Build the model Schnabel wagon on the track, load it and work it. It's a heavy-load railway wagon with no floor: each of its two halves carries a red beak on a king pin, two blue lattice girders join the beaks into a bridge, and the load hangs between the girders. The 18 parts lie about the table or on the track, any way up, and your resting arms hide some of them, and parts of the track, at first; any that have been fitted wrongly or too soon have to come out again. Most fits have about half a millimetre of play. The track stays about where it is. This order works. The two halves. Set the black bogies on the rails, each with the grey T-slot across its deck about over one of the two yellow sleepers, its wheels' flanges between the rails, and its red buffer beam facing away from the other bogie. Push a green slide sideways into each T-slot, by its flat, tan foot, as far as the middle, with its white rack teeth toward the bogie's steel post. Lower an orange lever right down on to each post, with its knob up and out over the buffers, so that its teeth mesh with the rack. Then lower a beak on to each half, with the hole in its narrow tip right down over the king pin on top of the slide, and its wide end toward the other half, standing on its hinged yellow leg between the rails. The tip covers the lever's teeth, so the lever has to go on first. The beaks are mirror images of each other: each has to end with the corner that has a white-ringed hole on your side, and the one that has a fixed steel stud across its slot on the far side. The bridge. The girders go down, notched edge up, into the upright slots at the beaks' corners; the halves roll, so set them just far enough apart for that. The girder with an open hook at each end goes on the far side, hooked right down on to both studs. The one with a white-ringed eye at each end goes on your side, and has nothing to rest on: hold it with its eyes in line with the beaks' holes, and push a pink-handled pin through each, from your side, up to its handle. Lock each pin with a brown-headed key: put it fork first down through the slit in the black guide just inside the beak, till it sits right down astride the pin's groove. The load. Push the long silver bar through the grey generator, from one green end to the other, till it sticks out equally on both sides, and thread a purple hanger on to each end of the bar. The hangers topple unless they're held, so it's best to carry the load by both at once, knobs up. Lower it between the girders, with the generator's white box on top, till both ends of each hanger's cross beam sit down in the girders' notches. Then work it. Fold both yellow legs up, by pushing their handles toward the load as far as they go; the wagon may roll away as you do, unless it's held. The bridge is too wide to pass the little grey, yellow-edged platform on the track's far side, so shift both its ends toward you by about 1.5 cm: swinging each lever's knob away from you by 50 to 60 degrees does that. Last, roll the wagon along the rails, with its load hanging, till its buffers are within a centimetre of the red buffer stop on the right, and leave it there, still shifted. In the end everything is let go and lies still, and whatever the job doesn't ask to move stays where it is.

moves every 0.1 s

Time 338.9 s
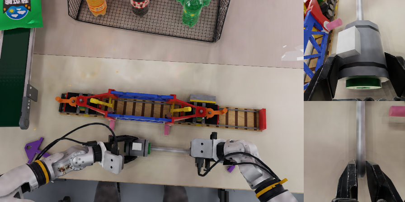C575 R528709268439579504507500600011e573656223 L489709270588543519494550414053e417664240

R492500500
R492500500
R492500500
R491500500
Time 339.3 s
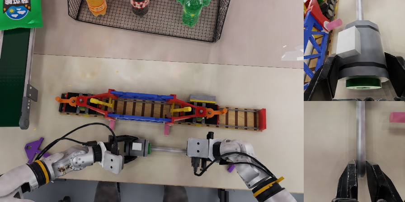C575 R525709268439579504507500600011e573657224 L489709270588543519494550414053e417664240

R492500500
R492500500
R492500500
R492500500
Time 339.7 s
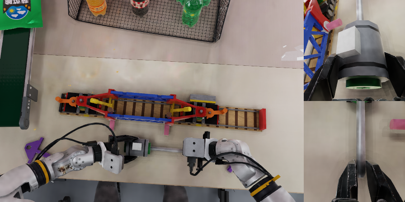C575 R523709268439579504507500600011e572658225 L489709270588543519494550414053e417664240

R492500500
R491500500
R492500500
R492500500
